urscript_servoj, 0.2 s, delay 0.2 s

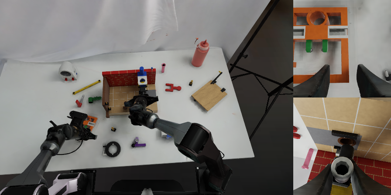R joints 57 121 -83 -58 48 -96, 388 5 108, 70 -9 -71, -6 98 -19, 24. L joints 3 75 -28 -11 35 27, 217 288 81, 24 -8 -97, -28 -96 1, 34. Camera -7 -10 940, 42 0 -91, -3 -100 -1
servoj([0.9890, 2.1118, -1.4483, -1.0129, 0.8402, -1.6819]) # right
rq_move(194) # right
servoj([0.0456, 1.3004, -0.4866, -0.1901, 0.6160, 0.4668]) # left
rq_move(167) # left

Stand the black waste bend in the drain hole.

servoj([0.9814, 2.1284, -1.4499, -1.0299, 0.8408, -1.6794]) # right
rq_move(255) # right
rq_move(166) # left
